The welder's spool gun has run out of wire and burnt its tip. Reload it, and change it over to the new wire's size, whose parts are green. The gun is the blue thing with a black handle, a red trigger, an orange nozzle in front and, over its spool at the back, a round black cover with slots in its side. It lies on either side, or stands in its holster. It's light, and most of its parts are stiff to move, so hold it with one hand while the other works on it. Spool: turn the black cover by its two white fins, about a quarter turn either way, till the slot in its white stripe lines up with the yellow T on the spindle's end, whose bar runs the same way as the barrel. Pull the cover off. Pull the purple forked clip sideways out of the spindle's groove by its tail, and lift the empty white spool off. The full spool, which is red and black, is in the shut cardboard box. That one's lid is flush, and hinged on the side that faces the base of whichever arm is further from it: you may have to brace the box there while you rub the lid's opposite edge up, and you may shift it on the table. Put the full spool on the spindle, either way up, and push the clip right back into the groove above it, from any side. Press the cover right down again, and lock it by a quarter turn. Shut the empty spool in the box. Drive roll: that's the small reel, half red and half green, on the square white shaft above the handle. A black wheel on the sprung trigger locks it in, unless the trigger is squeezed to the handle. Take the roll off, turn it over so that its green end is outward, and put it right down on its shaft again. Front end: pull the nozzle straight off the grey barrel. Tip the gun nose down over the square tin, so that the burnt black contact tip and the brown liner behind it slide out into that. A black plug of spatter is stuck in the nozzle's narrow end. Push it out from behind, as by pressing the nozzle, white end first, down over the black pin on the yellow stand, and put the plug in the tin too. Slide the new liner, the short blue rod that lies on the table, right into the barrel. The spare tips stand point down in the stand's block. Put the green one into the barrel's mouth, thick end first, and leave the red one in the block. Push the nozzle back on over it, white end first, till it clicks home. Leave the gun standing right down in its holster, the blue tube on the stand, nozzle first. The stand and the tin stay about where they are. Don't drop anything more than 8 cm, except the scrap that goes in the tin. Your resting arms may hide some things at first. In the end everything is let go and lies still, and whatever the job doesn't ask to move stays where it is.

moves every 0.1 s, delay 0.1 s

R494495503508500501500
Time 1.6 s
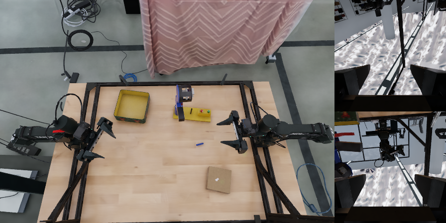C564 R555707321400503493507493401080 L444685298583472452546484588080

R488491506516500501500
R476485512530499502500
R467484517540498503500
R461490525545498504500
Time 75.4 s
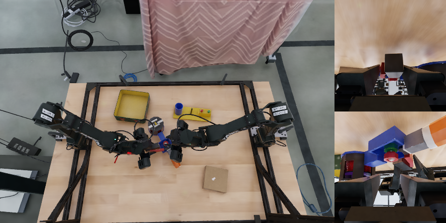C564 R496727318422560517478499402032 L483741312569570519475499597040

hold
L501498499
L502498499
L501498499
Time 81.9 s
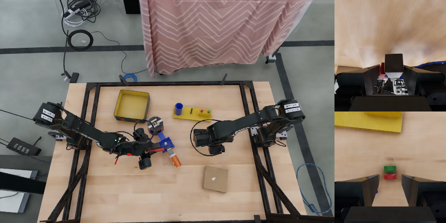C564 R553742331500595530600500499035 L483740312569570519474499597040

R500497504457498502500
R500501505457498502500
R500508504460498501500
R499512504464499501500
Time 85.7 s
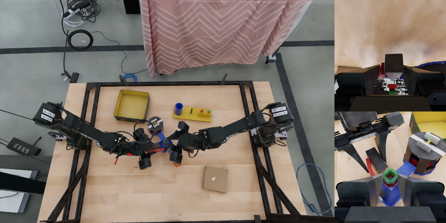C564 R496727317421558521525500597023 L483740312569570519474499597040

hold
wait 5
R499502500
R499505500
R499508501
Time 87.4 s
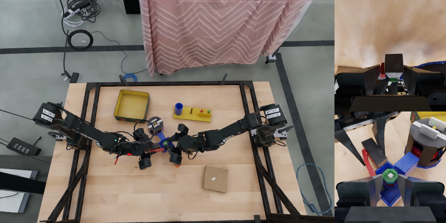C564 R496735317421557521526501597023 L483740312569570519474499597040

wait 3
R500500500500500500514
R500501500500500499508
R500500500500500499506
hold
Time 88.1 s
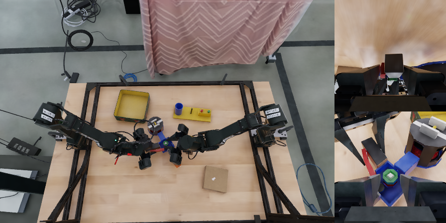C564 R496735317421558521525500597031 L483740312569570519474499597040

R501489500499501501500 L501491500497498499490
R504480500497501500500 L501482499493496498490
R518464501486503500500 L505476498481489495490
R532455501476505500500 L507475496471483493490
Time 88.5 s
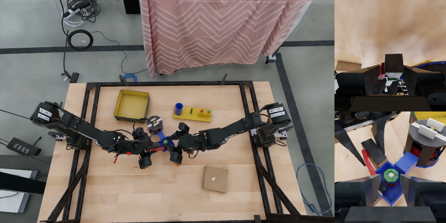C564 R497729317421558519527504596031 L484736312569570517470506595040

R540451502468507500500 L509475496466479491490
R541452503464509499500 L509475496465479490490
R538457503461509499505 L509475496465479490490
R534462502459509500505 L509475496465480491490
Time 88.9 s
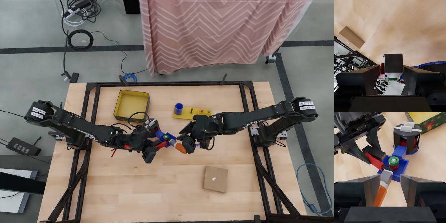C564 R512710319423564501538544581032 L487726311575566507449550570040

R528469503459510500506 L508479497469482492490
R525473503459510499500 L507479497473484493490
R520479503458509499500 L506484498480488494490
R517482503458509500500 L504489498484491496490
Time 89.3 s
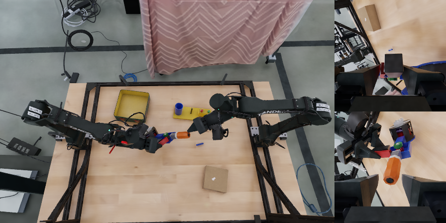C564 R523697320423559477549579538038 L490718310581558502444577529040

R513489503459510500505 L502494500492495498490
R510492503459510500505 L501497500497498499490
R504500503458509499505
R500506503458509499500
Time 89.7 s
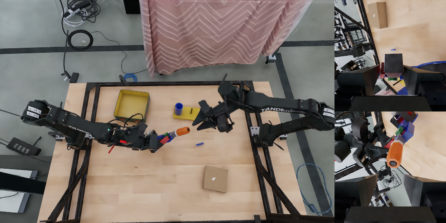C564 R527693322418541459552584481042 L491716309583556501445581518040

R493515504462509500500
R488520505465508500500
R489518503475506500500
R493513501483504499500
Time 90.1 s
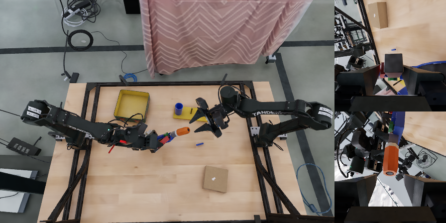C564 R524698324413520454547562437044 L491716309583556501445582518040

R496506502492502500500
R498502501
hold
hold
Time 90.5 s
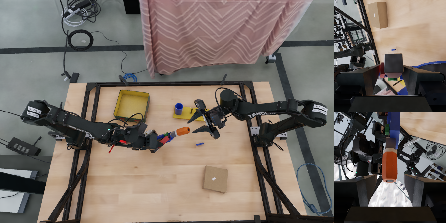C564 R523701324412516455546554429044 L491716309583556501445582518040

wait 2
R494501498500499500500
R489502496501498501500
R484503493
R483503492501498501500
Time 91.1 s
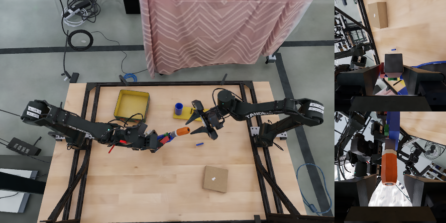C564 R520702323413516453547554431044 L491716309583556501445582518040

R484503493500498501500
R486503494500497501500
R492501497500498500460
R498500499500500500460
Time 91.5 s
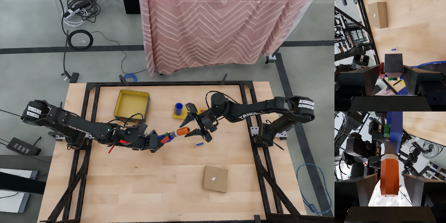C564 R514703320414515451548556432038 L491716309583556501445582518040

R500500500500500500469
R500500500500500500472
R503497500500500500472
R506494500500500500472
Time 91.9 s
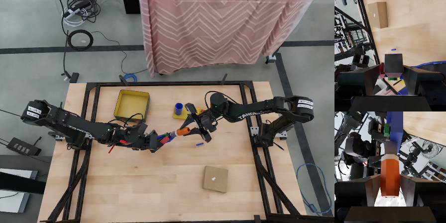C564 R514703320414515451548555432029 L491716309583556501445582518040

R508493499
R509494500 L499502499
R510491500 L498504500
R511489499 L498503500
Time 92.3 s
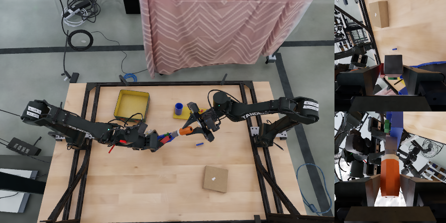C564 R517700320414515451549555432029 L492715310583555502445582518040

R513488499
R514487499
R514487499
R514488499
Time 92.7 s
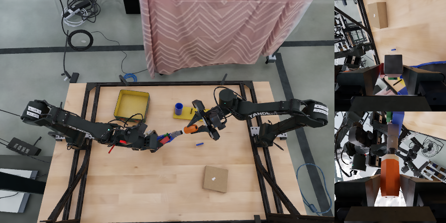C564 R522695320414515451548555432029 L491716309583556501445581518040

R508494500
R503498500
hold
hold
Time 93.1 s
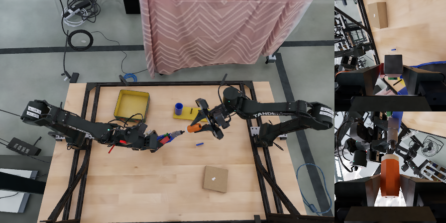C564 R524693320414515451548555432029 L491716309583556501445582518040

R503503507498504496490 L492499504498493501490
R505507515496508493490 L485499506496487502490
R505521531492516486490 L473498512490476505490
R505531543488523480490 L466497516487469507490
R505539550486528476490 L467494520484465507490
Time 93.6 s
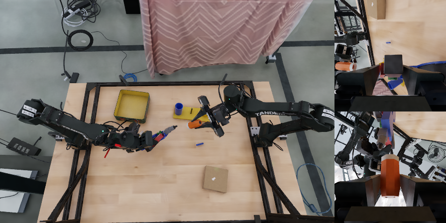C564 R526698328410524463544544422029 L483715312578560516440580498040

R505539552486528476490 L470494521483466506490
R506539552486528476490 L475494526481467504490
R506539552485528476490 L479495528479467503490
R506535545487525479490 L483496532478468501490
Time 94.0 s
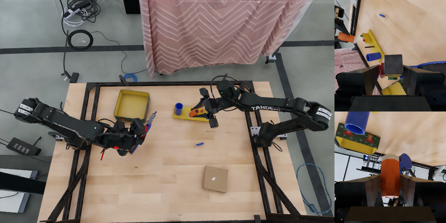C564 R528714349415552492519516403029 L472712321562571534448569450040

R504530539489521482490 L484497535477468499490
R503522529492516486490 L486499537479471497490
R503517522494513489490 L487499536480473495490
R502509511497506495490 L491499527486480495490
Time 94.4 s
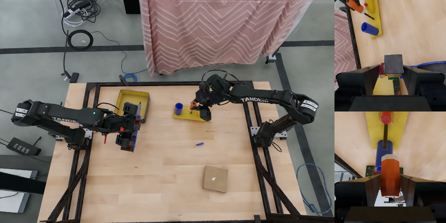C564 R530725364429571506494502400029 L465711336549580535479550416040

R500503504 L494499519491487497490
L497500508495494499490
L499500503
hold
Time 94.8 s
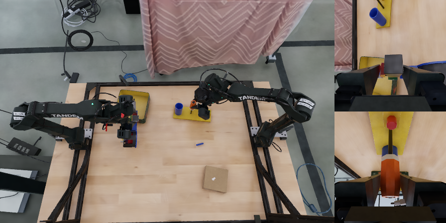C564 R530727366432573507490501400029 L463711342546582534496540408040

hold
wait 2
R501507500 L500498502494500500490
R500513500 L500496505488500500490
R500523500 L500494509482501500490
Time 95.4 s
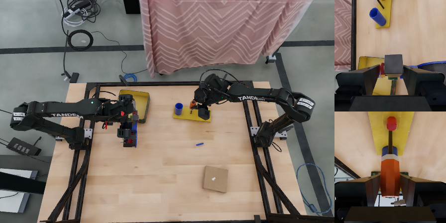C564 R530728366432573507491501400029 L463711343547583530497535406040

R500528500 L501493511478501501490
R500526500 L500493513476501501490
R500522500 L500494512476501501490
R500516500 L500495515477501501490
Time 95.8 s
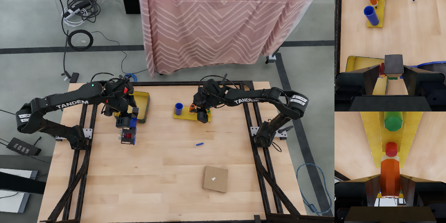C564 R530738366432573507491500400029 L463708348547588503496505400040

R500513500 L500496516477501501490
R500510500 L500498513481500500490
R501511500 L500499509486500500490
R500506500 L500499504493500501490
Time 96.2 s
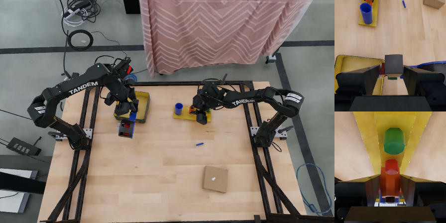C564 R530743366432573507491500400029 L463707353547586478496477403040

R500503500
hold
hold
R501500500500500499514
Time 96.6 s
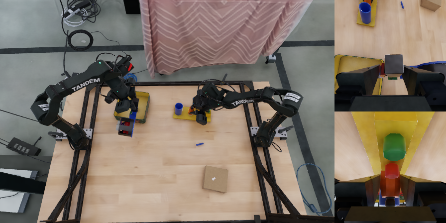C564 R530744366431572507491501400029 L463706354546585475496474404040

R501499500500500499511
R500499501500500500510
hold
hold
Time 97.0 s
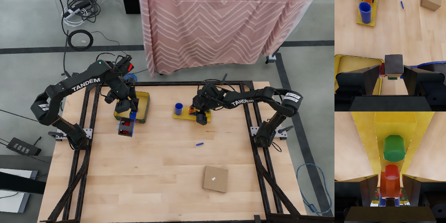C564 R530744366432573507491500400039 L463706354546585475496473404040

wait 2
R501495500501500502500 L501490498502502499490
R501491499501500504500 L502480496503503498490
R502488499502500505500 L510488483515513493490
R502486499502500506500 L517501471526522489490
R502486499502500506493 L521509466532526487490
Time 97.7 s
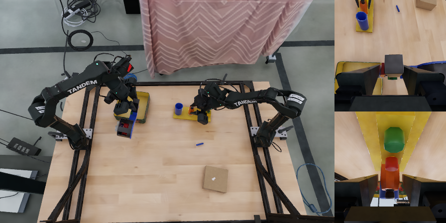C564 R530740366428569508491502400039 L465702349549585480483486402040

R502485499502500507493 L521510466533526486490
R502487499502500506489 L522511465533527486490
R502488499502500505492 L522511465533527486490
R501494500501500503495 L522511466533527486490
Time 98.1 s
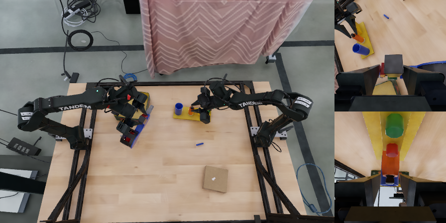C564 R531735366422562510491504401029 L475707335559581498450535421040

L522511465532526486490
L522511465532526486490
L521510464532526486490
L519509470528523488490
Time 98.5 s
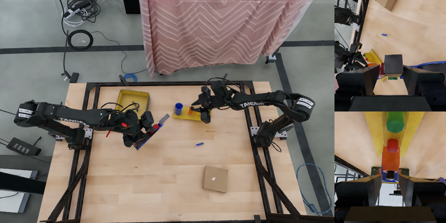C564 R531733366421560510491505401026 L484712321574567505437571468040

L517507474524520489490
L513506479520516491490
L511505481517513493490
L507501491509507496490
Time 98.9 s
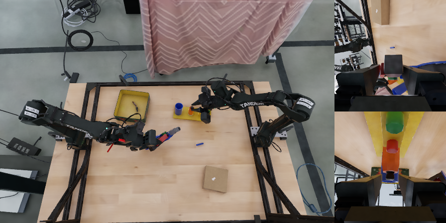C564 R531733366421561510491504401026 L490715310583556503444582510040

L502500498503502498490
hold
hold
hold
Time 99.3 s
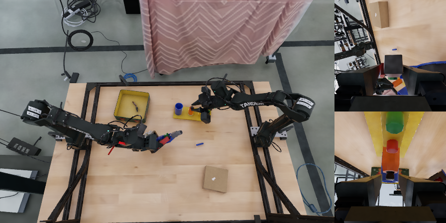C564 R531733366421561510491504401026 L491716309584554502446583516040

hold
R500500500500500499500
R500500500501500497500
R500499500501500498474
R500498500501500500474
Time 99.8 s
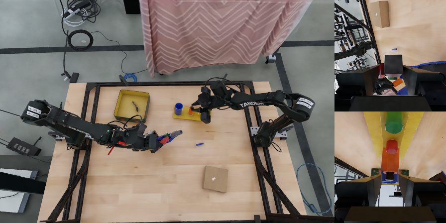C564 R531734366422562510491505401020 L491716309584554503447583516040

R500498500500500501486
R500500500500500500488
R500500500500500500488
R499499500500500500488
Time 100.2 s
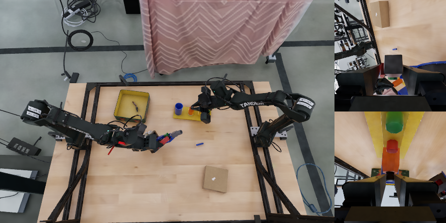C564 R531734366422562510491505401013 L491716309584554503447583516040

R499489500
R499478501
R476481504500502502490
R453489507500503504490
R436497508500504506490
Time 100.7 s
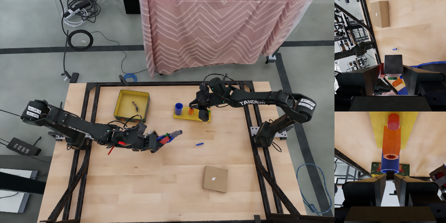C564 R525727366422561511490505401013 L491716309584554503447583516040

R432501510500505507490
R430505509500504506490
R429504510499505506490
R429505511499505506490
